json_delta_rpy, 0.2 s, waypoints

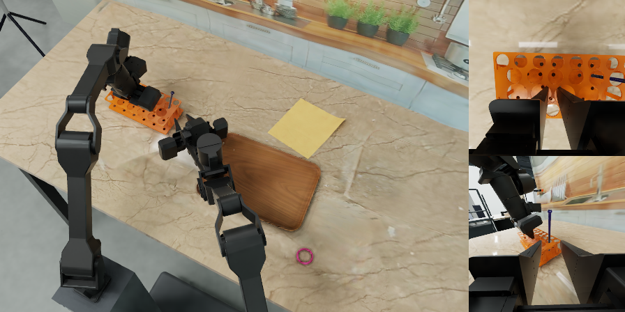R 452 234 104, 57 82 -6, 82 -57 -10, 30. L 485 415 50, 25 0 -97, -2 -100 -1, 10. Camera -89 -191 1036, 46 23 -86, 45 -89 0

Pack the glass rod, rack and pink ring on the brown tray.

{"right": {"position": {"x": 14.8, "y": 21.2, "z": 2.6}, "rotation": {"roll": 2.8, "pitch": 0.3, "yaw": -0.5}, "grip": 0.38}, "left": {"position": {"x": -0.2, "y": -0.1, "z": 0.0}, "rotation": {"roll": 0.0, "pitch": 0.1, "yaw": 0.0}, "grip": 0.00}}
